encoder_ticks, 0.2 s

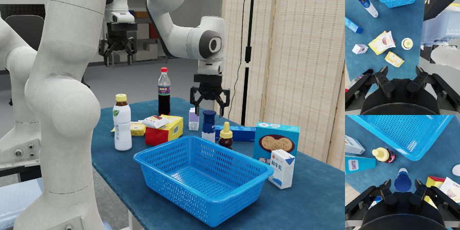R joints 4 16 16 -119 -7 134 114, 549 -48 167, 0 -1 -100, -72 70 -1, 72. L joints 1 -40 0 -153 -1 112 44, 332 254 315, -1 -1 -100, -100 -4 1, 85. Camera -140 -962 552, 48 82 -33, 86 -50 1
2096,2233,2233,699,1972,3571,3347,72,2058,1592,2044,309,2039,3328,2552,85

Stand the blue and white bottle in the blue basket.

2097,2241,2231,696,1968,3584,3349,72,2058,1592,2044,309,2039,3328,2552,85
